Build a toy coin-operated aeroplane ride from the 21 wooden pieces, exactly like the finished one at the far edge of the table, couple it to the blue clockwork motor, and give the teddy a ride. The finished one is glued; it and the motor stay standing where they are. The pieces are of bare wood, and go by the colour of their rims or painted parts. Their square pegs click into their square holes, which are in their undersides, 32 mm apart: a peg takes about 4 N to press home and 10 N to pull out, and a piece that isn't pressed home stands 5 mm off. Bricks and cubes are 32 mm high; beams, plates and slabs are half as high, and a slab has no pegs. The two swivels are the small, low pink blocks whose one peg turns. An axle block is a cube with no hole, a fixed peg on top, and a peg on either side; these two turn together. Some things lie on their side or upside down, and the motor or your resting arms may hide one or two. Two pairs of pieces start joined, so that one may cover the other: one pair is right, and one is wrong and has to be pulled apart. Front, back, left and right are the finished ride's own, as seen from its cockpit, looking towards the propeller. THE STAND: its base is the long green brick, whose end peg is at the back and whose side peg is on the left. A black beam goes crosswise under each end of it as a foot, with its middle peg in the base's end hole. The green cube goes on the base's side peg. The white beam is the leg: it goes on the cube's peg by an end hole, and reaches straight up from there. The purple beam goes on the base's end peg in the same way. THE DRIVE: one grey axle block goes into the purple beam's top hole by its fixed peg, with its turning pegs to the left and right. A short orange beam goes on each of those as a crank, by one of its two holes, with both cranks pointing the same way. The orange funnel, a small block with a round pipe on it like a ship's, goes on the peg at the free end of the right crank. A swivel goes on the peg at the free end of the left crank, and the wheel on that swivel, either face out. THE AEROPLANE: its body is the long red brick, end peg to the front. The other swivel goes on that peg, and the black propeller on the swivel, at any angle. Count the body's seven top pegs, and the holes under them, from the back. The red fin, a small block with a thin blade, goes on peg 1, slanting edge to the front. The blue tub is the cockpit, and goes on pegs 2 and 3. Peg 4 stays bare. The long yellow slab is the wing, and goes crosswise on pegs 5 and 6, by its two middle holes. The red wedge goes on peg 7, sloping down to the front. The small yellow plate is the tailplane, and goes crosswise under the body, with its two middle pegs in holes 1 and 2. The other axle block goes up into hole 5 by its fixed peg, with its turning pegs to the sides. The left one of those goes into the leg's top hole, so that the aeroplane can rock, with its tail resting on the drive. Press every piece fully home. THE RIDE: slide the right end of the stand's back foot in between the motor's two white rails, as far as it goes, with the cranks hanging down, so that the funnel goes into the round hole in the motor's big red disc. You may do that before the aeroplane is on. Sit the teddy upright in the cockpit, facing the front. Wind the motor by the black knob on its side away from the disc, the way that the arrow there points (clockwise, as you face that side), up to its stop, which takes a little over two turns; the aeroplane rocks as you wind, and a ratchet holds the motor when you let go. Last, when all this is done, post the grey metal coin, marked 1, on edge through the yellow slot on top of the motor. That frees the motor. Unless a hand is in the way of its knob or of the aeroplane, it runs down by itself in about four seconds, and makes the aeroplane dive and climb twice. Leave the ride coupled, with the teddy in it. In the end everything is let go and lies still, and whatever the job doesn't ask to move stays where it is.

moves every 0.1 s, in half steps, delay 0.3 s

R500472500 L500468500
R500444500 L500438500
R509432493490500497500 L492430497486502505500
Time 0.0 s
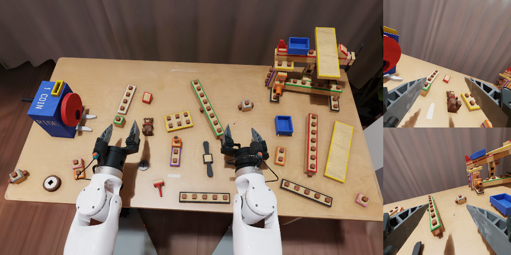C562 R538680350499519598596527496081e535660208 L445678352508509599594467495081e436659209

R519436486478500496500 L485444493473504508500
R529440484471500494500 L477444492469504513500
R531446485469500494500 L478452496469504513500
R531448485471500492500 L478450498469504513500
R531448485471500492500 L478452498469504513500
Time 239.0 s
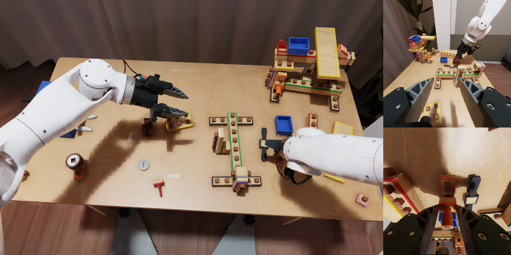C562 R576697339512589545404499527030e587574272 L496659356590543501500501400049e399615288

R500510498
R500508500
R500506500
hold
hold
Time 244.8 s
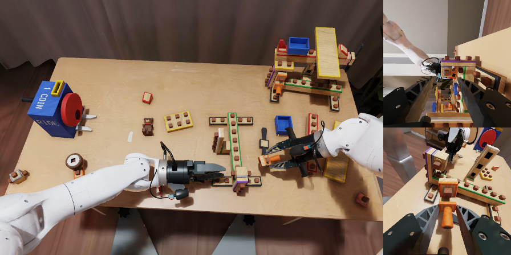C562 R558691323427568499478478595030e592594268 L524682313600500500500600501049e404641270

R491506491489508513490e507536483
R490500495488514519490
R491506491487514517490
R493506489487512515490
R491504491487512515490
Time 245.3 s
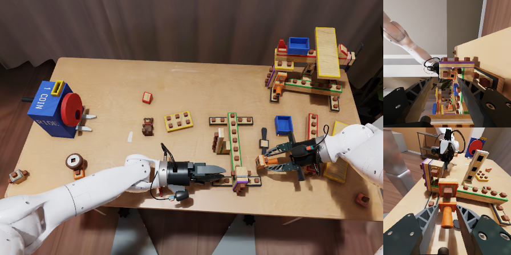C562 R554690322416555501492486599030e592602266 L524682313600500500500600501049e405642270

R496506494493506509490
R498506496
Re503506494
Re505504492
hold
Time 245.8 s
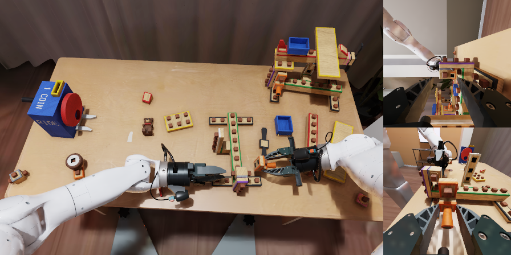C562 R554691320412547503500494600030e592607265 L524682312600500500500600501049e405642270

hold
hold
hold
hold
hold
hold
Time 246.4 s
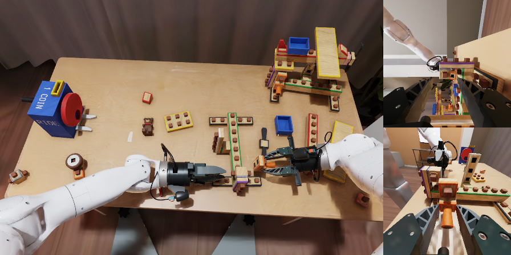C562 R553691321412547503500493600030e592607265 L524682312600500500500600501049e405642270

L518498503
L536498503500498498500
L528496504
L522498504
L523502506
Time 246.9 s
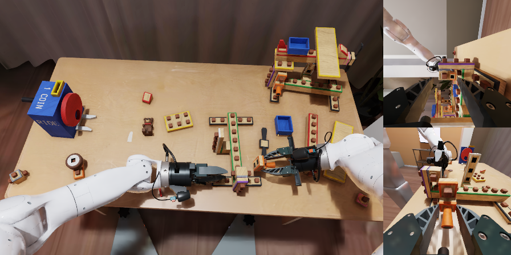C562 R553691320412547503500493600030e592608265 L526682312600500500500600501049e406643270

L524498504
L519500506
L515500507
L515498507
L514498505
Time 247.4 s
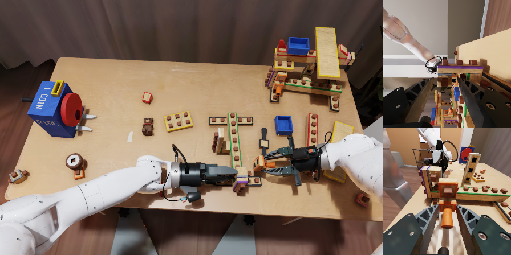C562 R553691320412547503500494600030e592608265 L533682312600499500501600500049e411645271

L514498505
L512498505
L506498505500500500460
L502498506500498500460
L500500506500498500464
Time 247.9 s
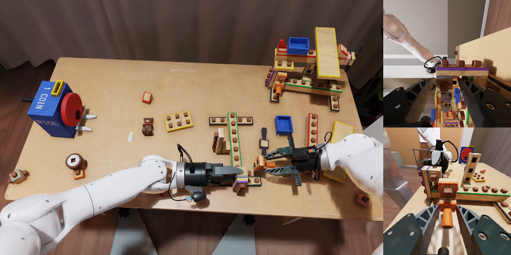C562 R553691320412547503500494600030e592608265 L536682312600499500501600501049e414645271

L498500504500500500469
L498500504500500500469
L498500504500500500470
hold
hold
